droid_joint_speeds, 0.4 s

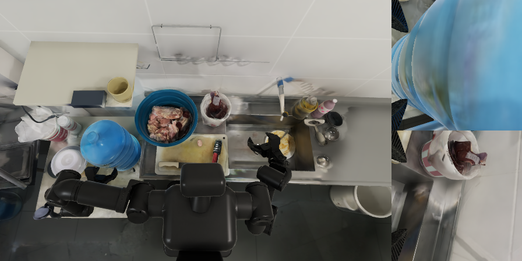R joints 20 -8 -27 -154 17 71 58, 375 -327 369, 78 23 -58, 29 -96 1, 95. L joints 38 105 -67 -102 97 -63 -2, 196 570 206, 69 -2 -73, -3 -100 0, 95. Camera 41 12 1506, 29 1 -96, 1 -100 0

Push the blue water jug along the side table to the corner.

[0.00, 0.00, 0.00, 0.00, 0.00, 0.00, 0.00, 0.00, 0.05, 0.10, -0.03, -0.16, 0.02, 0.07, 0.08, 0.00]
